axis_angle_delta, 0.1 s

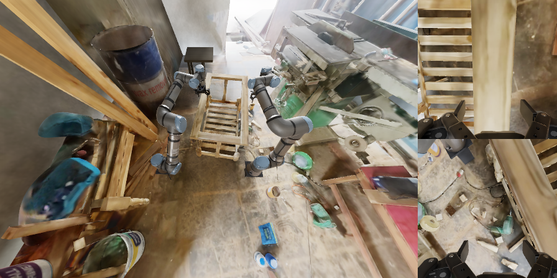R 544 -455 553, -18 -7 -98, 49 86 -15, 87. L 660 80 524, 6 -4 -100, 12 99 -3, 87. Camera -329 -19 1390, 49 2 -87, 3 -100 -1

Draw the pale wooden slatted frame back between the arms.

right position: 1.6 1.9 0.4; rotation: 0.28 -0.25 0.93 5.4; gripper: 8.7
left position: 0.0 0.0 0.0; gripper: 8.7
